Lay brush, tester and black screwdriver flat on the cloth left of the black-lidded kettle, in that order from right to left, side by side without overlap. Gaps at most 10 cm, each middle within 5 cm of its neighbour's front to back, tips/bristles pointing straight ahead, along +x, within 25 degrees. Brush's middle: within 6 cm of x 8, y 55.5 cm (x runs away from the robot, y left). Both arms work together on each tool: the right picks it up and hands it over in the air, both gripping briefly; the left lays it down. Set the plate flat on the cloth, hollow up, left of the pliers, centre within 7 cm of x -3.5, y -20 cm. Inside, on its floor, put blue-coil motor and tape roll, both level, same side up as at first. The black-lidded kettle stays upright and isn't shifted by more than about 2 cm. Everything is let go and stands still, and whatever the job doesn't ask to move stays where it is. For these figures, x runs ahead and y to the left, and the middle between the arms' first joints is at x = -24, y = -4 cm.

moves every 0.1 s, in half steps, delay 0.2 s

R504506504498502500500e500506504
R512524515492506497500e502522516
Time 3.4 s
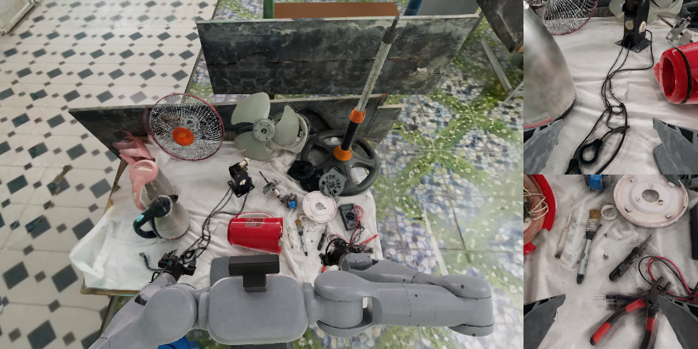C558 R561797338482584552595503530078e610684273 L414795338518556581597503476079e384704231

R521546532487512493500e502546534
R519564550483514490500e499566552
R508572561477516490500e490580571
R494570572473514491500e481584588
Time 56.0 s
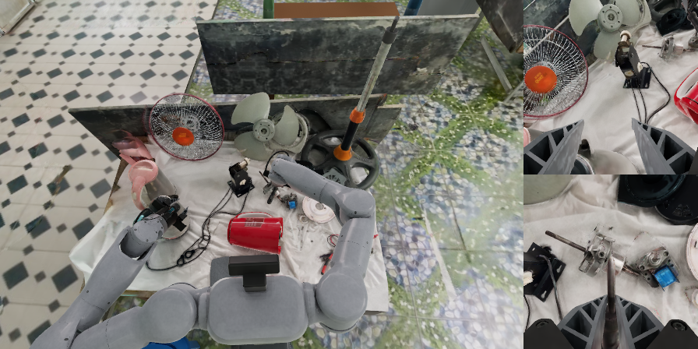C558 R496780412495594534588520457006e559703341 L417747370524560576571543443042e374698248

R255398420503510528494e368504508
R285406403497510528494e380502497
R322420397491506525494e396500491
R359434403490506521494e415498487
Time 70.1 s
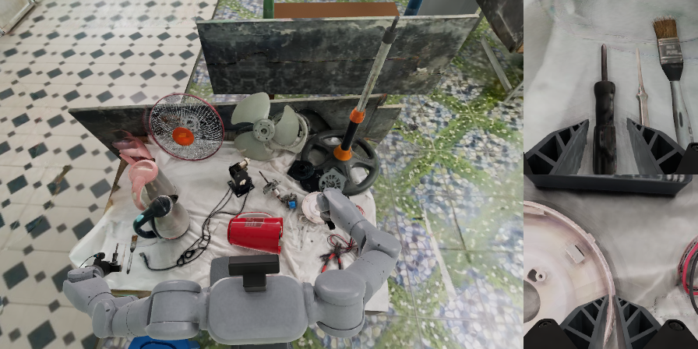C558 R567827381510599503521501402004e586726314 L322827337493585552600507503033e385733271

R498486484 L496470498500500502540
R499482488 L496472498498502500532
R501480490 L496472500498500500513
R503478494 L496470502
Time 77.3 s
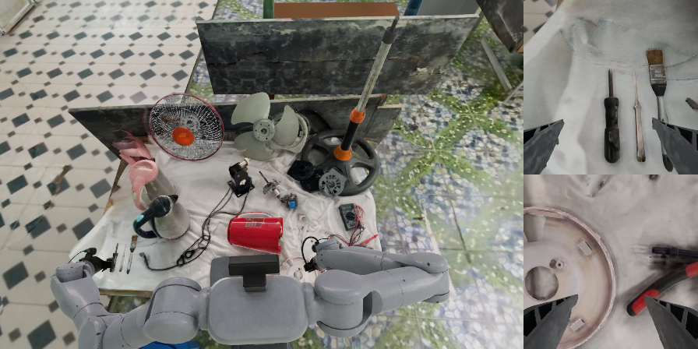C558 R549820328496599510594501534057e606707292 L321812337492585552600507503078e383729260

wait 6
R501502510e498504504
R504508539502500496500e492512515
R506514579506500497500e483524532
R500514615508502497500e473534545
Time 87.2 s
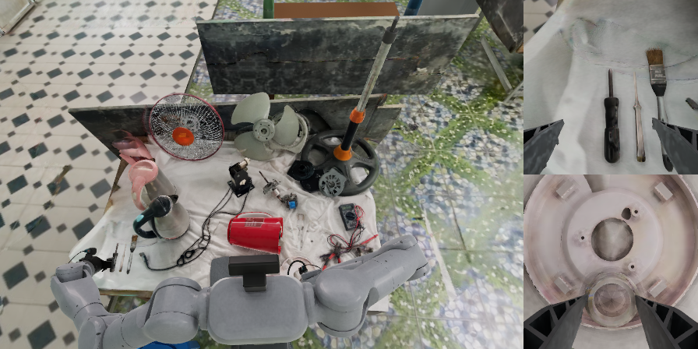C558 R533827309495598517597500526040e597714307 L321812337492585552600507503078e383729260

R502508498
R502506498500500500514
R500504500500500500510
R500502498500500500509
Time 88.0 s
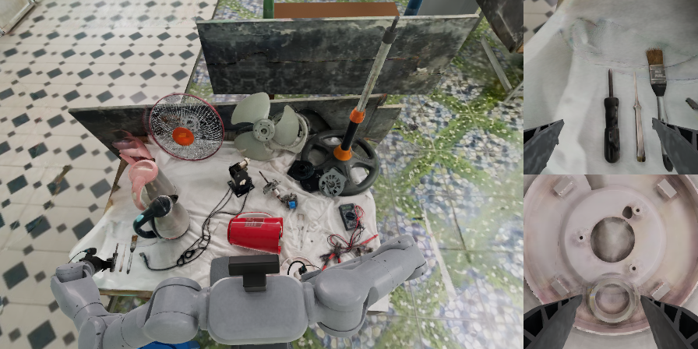C558 R533828309495598517597501526049e597715308 L321812337492585552600507503078e383729260

R502482500
R502476502500500498528
R502474502500500498528
R500472500500500500517
R502472502
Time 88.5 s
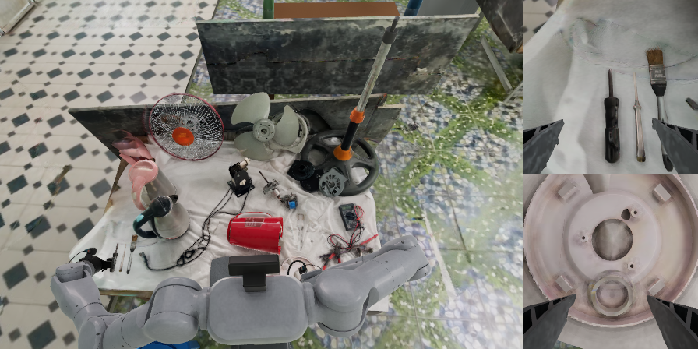C558 R533824308495598517597500526075e598713306 L321812337492585552600507503078e383729260

R502472502
R502472502
R502472502
R504472502
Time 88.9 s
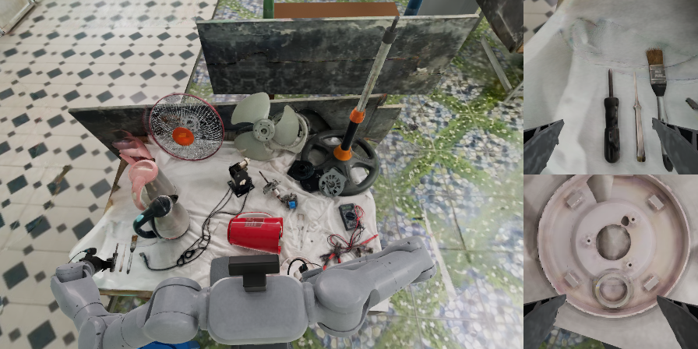C558 R533818308495598517597500526077e600710305 L321812337492585552600507503078e383729260

R502472502
R502472500
R502476500
R502480502
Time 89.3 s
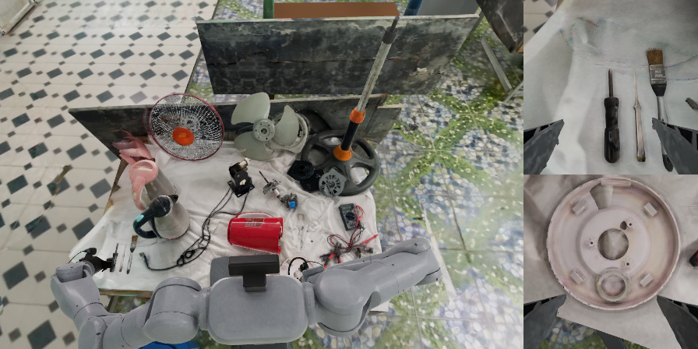C558 R533813308495598517597500526077e602707303 L321812337492585552600507503078e383729260

R502488502
R502496502
hold
hold
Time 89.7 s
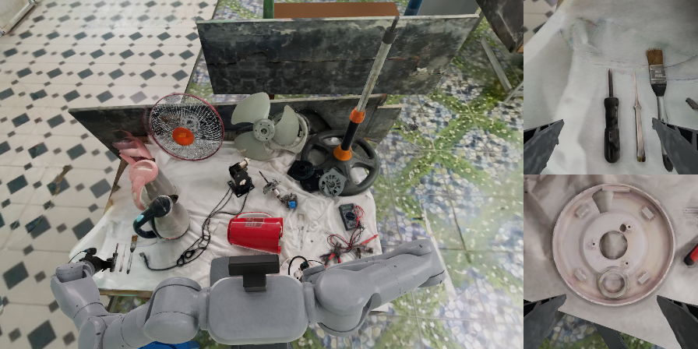C558 R533811309495598517597500526077e603706302 L321812337492585552600507503078e383729260

R503502508e500500502
R507512533502496496500e495504510
R513524568509494493500e490508519
R513532602513492491500e483514528
R513534626513492491500e478516534
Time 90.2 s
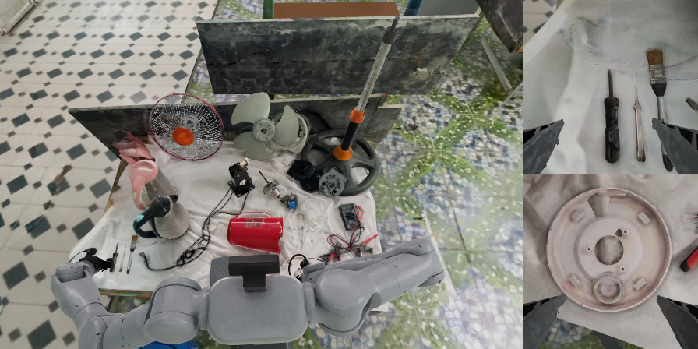C558 R535813315497598519596497528077e602706304 L321812337492585552600507503078e383729260

R512530654515494492500e472518541
R510522674515496492500e467520545
R504508687515500494500e461520548
R500492691513504495500e459520548
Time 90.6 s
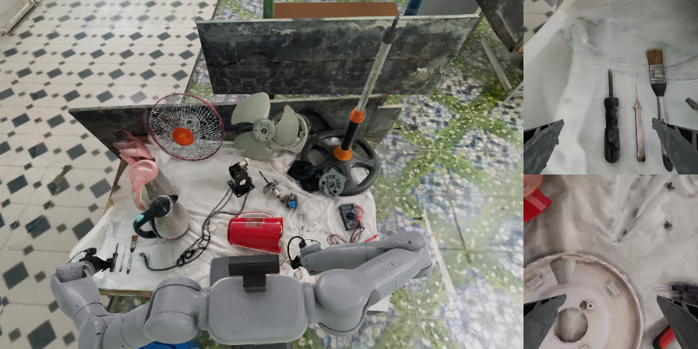C558 R538819343502596528594489532077e597710311 L321812337492585552600507503078e383729260

R494480686510508499500e455520548
R490468676508512505500e453520545
R486464655503514508500e453518541
R484460635501514510500e454516537
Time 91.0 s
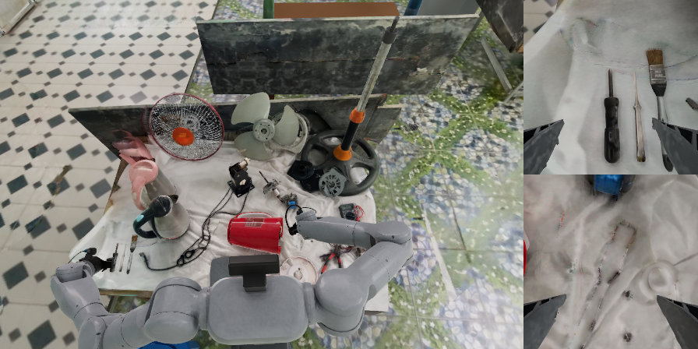C558 R538816380504594533595486526077e589713319 L321812337492585552600507503078e383729260

R483462609499514514500e456514534
R483466587497514514500e461510526
R485472565497512514500e467508523
R483480544497510512500e474506515
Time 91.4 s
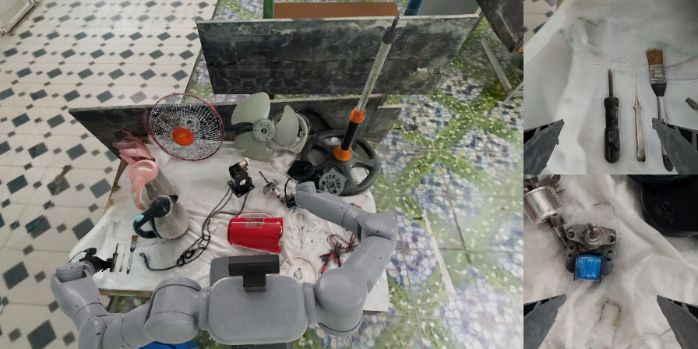C558 R536808403500595532598494517077e581716326 L321812337492585552600507503078e383729260

R491488525497506506500e485504508
R495494512e494502503
R498498504
hold
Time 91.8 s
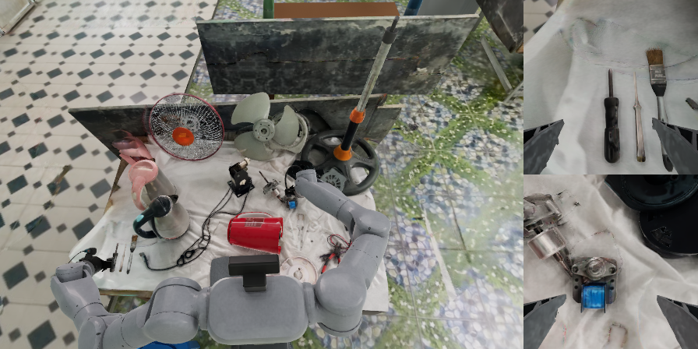C558 R534806409497595531599500512077e577717328 L321812337492585552600507503078e383729260

hold
hold
R494508499
R492518501
R490526501
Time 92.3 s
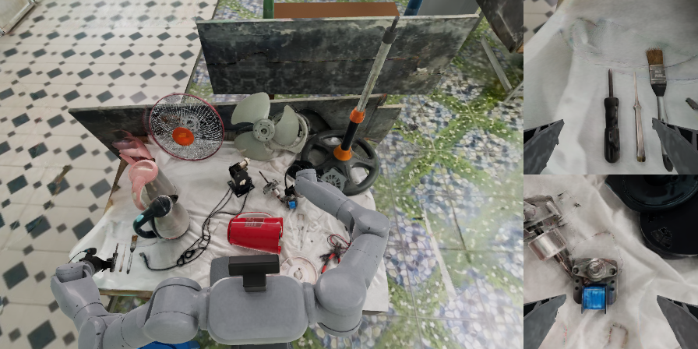C558 R534806409497595531599500512077e576717328 L321812337492585552600507503078e383729260

R492528501
R490528501
R490528501500502500500
R490530499
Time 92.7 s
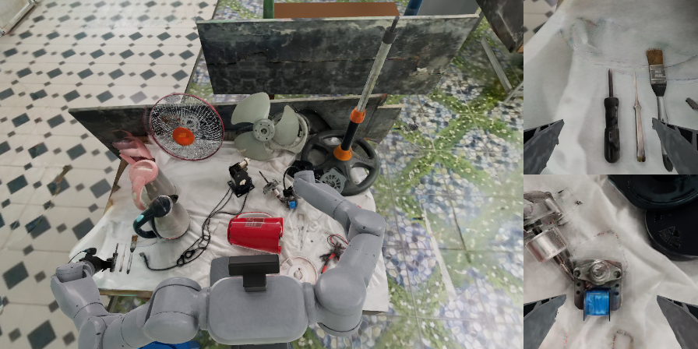C558 R532811410496595531599500512077e573719329 L321812337492585552600507503078e383729260

R490530499
R490530499
R490528501
R490528501500502500500
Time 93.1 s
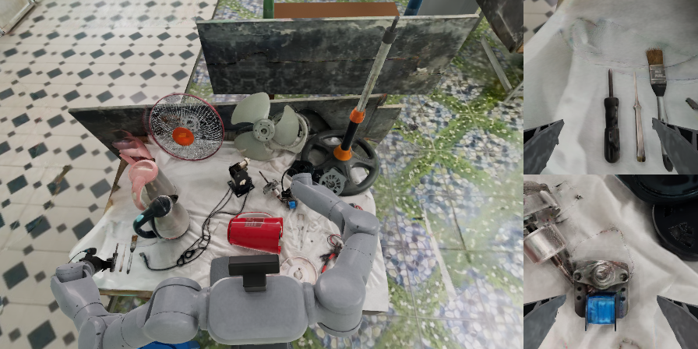C558 R530816411497595531599500512077e570722330 L321812337492585552600507503078e383729260

R490528501
R490530499e477504508
R492530501e477504510
R495522506
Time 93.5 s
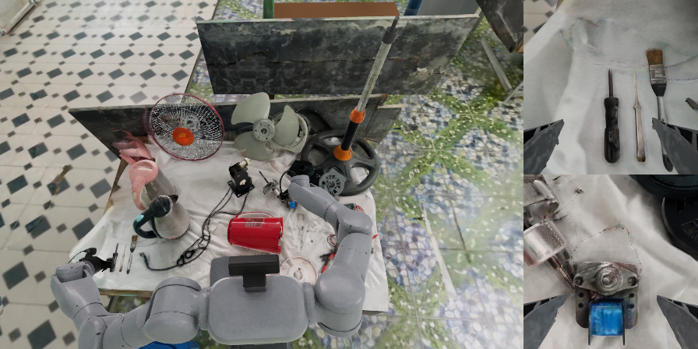C558 R528821411496595531599500510077e566723331 L321812337492585552600507503078e383729260

R495518508
R496516504
R498514500
R498510500
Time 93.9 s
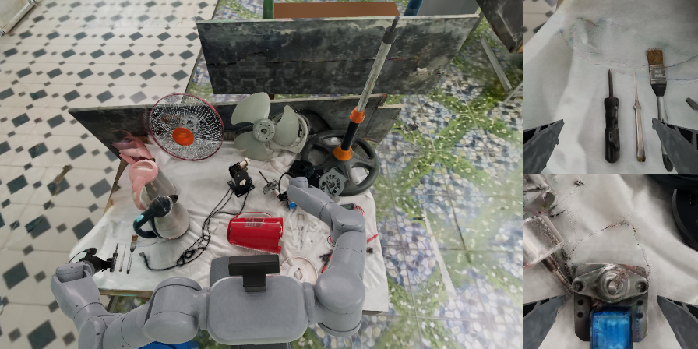C558 R527825412497595531599500511077e562724332 L321812337492585552600507503078e383729260

R500508500
R500506500500500500460
R500504500500502500460
R500502498500502500460
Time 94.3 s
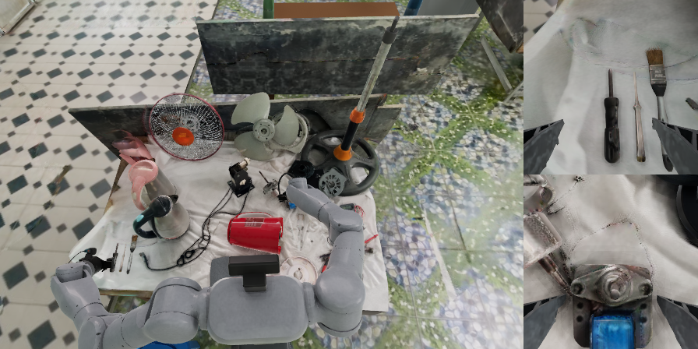C558 R527826412497595531599500510064e561725332 L321812337492585552600507503078e383729260

R500502498500500500460
R500502498500500500460
R500492498
R500482498
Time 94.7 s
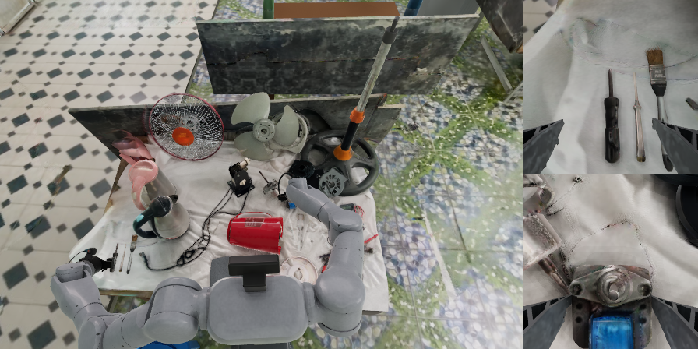C558 R527826412497595531599500510065e561725332 L321812337492585552600507503078e383729260

R502472502
R501466506
R501466506
R499466506
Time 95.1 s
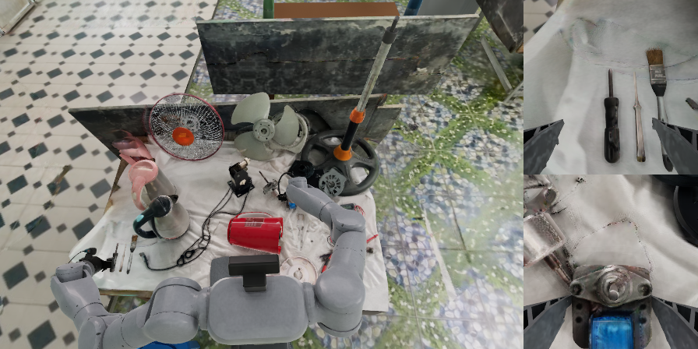C558 R527823411497595530599500510065e563723332 L321812337492585552600507503078e383729260

R501468506
R501472506
R502484504
R500492504
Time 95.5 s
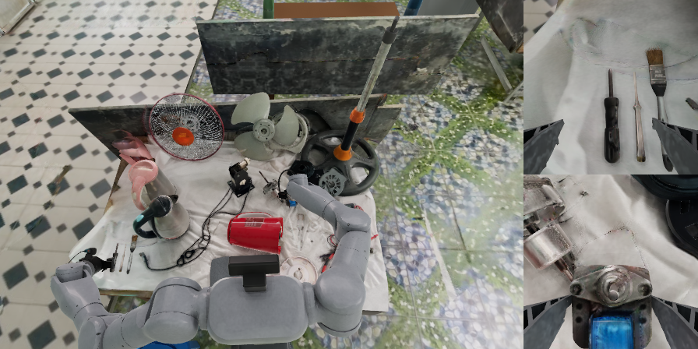C558 R527817412497595531599500510065e566722332 L321812337492585552600507503078e383729260

R500494504
R500494504
R500494504
R500494504
R500494504
R500496504
hold
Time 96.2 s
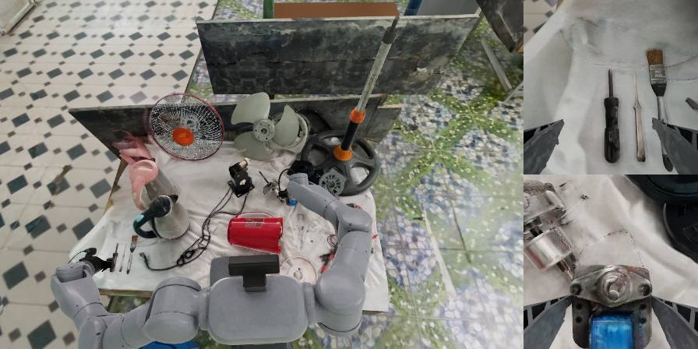C558 R527817412497595531599500510065e567721332 L321812337492585552600507503078e383729260

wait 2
R502498496e504498498
R508494485e521496492
R515490467500496500490e540494482
R523484452e557490472
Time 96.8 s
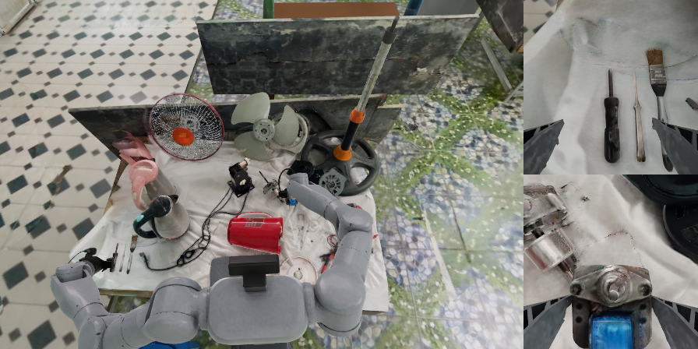C558 R528816411497595531599500510065e570720331 L321812337492585552600507503078e383729260

R527480438500496500490e566486465
R527476430e569482459
R526474426498496500490e565482457
R523474430e557482458
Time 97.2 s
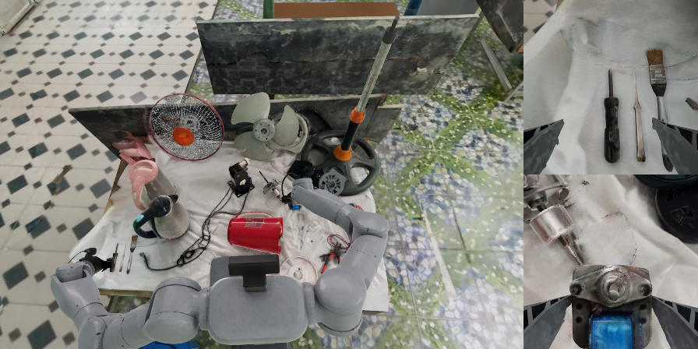C558 R531811400495595531599500513065e580718325 L321812337492585552600507503078e383729260

R516478443500496500490e544484464
R510486463e529488475
R508496483e513496487
R505502492
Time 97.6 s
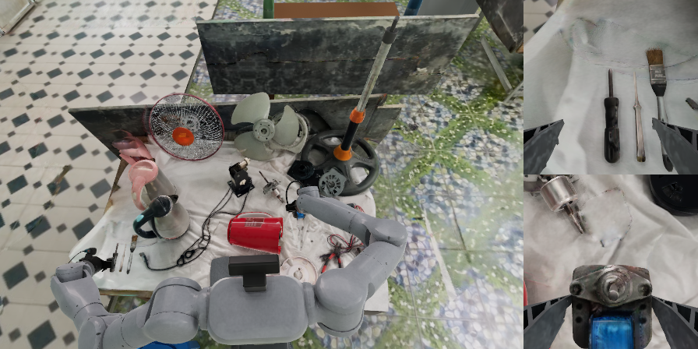C558 R534806390495595531599500516065e588715319 L321812337492585552600507503078e383729260

R500502496
hold
hold
R500502498
R500502498
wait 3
R499508488e502500498
R498522458503494494490e509498491
R497540413505488488490e516494484
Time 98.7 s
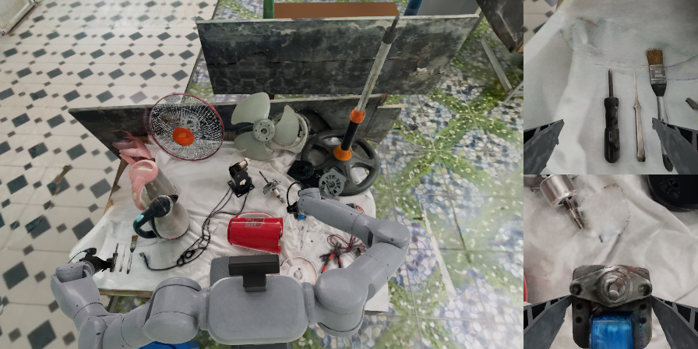C558 R535807388495595531599500516065e590714317 L321812337492585552600507503078e383729260

R492552368503486488490e523492476
R488550332501486494490e527490471
R484536311498488500490e530488467
R485520301493492505490e528486467
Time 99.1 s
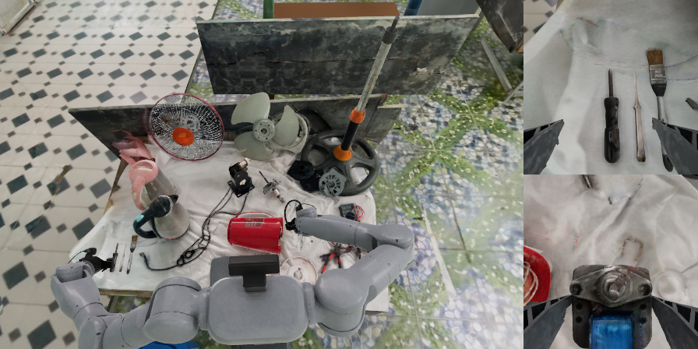C558 R533815366498593535597493523065e594713314 L321812337492585552600507503078e383729260

R483502315491498509490e525488468
R485490352491502509490e519490476
R490490406493502507490e512494485
R496496459e505496492
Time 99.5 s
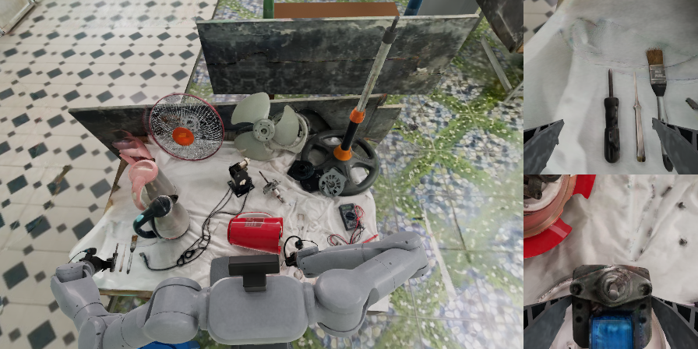C558 R529816329492595531597499526065e598711308 L321812337492585552600507503078e383729260

R501498494
hold
hold
hold
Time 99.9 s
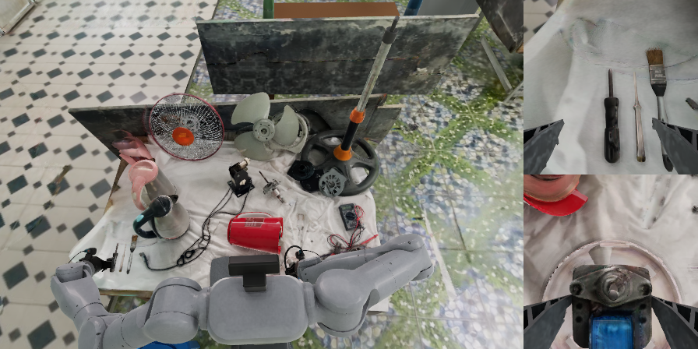C558 R529816326492595530597500526065e599711307 L321812337492585552600507503078e383729260

R500508500
R500516500
R500526496
R501530494
R501528494
R498524496
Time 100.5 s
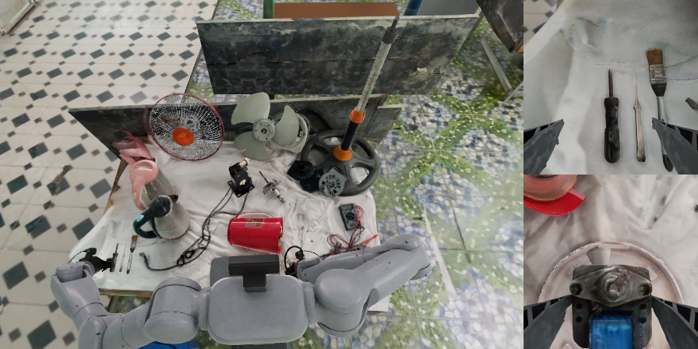C558 R529820326492595531597500525065e598712308 L321812337492585552600507503078e383729260

R498518496
R498512496
R498508496
R498508496
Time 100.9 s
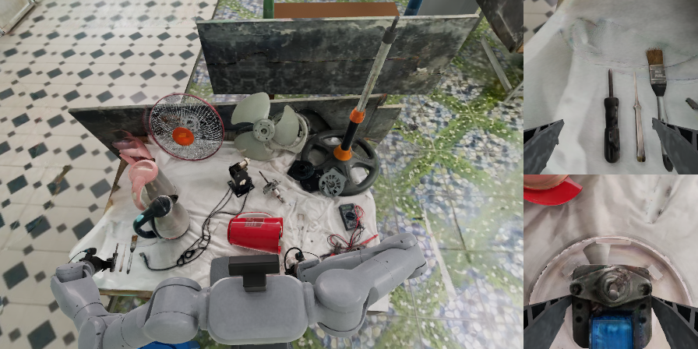C558 R529823326492595531597500525065e597714309 L321812337492585552600507503078e383729260

R498506496498500500514
R500504496498500500514
R500502496500500500512
R500502496
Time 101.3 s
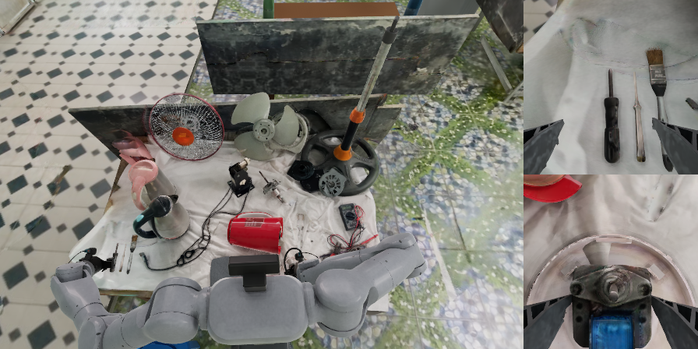C558 R529824327492595531597500525076e596714309 L321812337492585552600507503078e383729260

R501504494
R503504494
R503504494
R503494494
R503484494
R502478496
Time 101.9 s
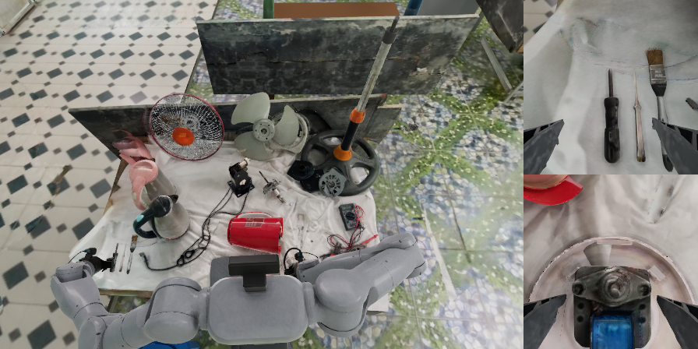C558 R529823326491595531597501525077e597714309 L321812337492585552600507503078e383729260

R502476496
R502474498
R502474498
R502474500
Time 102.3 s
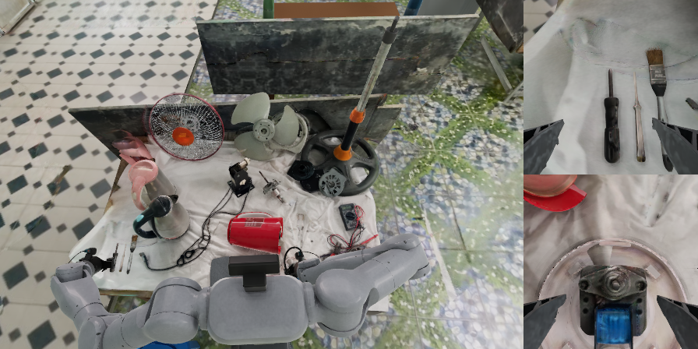C558 R529818326492595531597501525077e598712308 L321812337492585552600507503078e383729260

R502474498
R502472498
R502472498
R502474500
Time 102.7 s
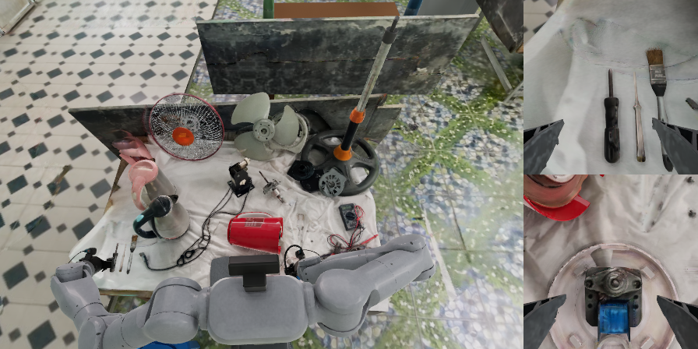C558 R529812326492595531597500525077e600709306 L321812337492585552600507503078e383729260

R502474500
R502474500
R502474498
R504474500
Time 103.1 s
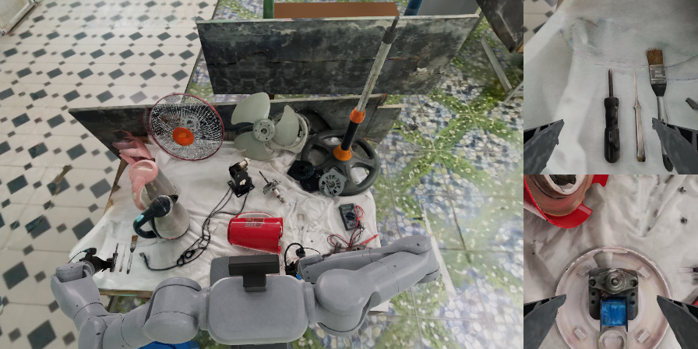C558 R528807326492595531597500525077e602706304 L321812337492585552600507503078e383729260

R502474498
R502476500
R502482498
R502490500
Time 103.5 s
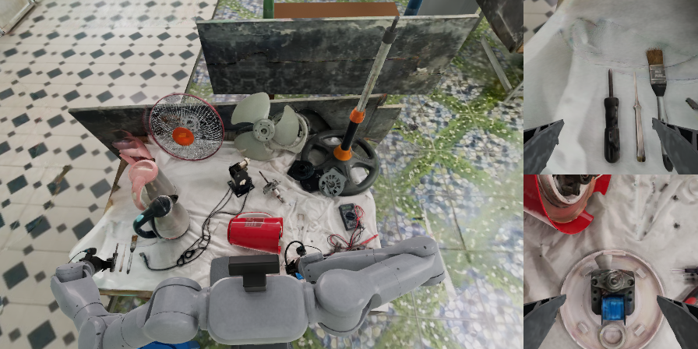C558 R528801326492595531597501525077e603704302 L321812337492585552600507503078e383729260

hold
hold
R502502496
R502502496
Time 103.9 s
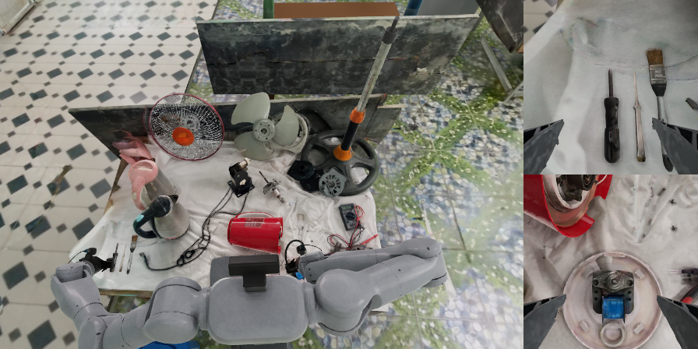C558 R529800326492595531597500525077e604703301 L321812337492585552600507503078e383729260

hold
hold
hold
hold
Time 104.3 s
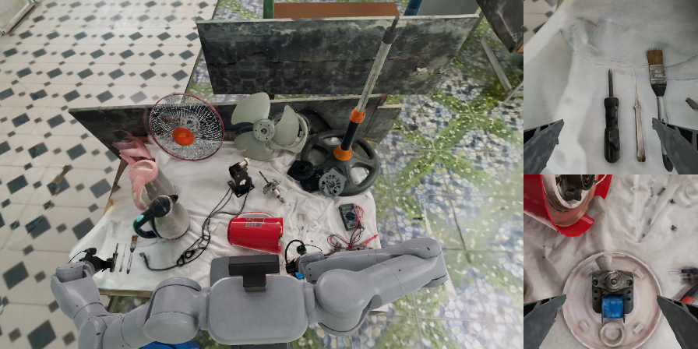C558 R529800326492595531597500525077e604703301 L321812337492585552600507503078e383729260

hold
hold
hold
hold
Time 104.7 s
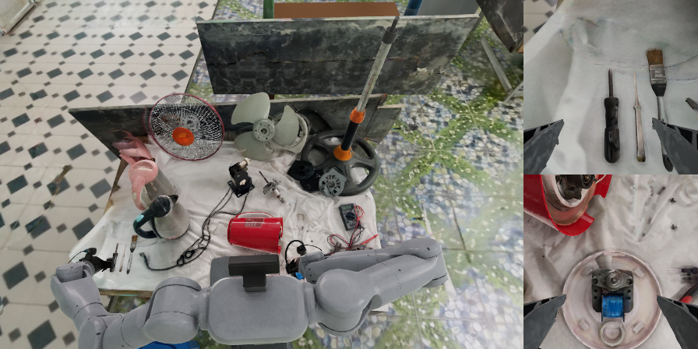C558 R529800326492595530597500525077e604703301 L321812337492585552600507503078e383729260

hold
hold
hold
hold
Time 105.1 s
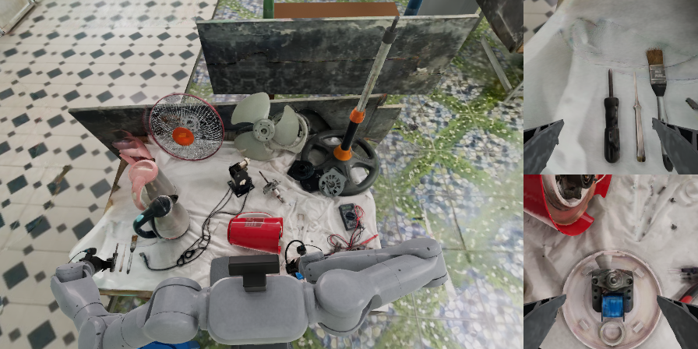C558 R529800326492595530597500525077e604703301 L321812337492585552600507503078e383729260

done
